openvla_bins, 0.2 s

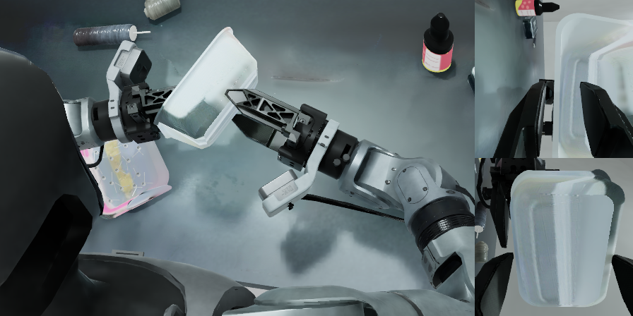R 1 -55 656, -89 -43 15, -4 -24 -97, 77. L -38 -68 703, 97 -19 -14, -20 -31 -93, 27. Camera 715, -23 -36 -90

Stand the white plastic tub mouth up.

128 128 128 128 128 128 185 128 128 128 127 128 129 0
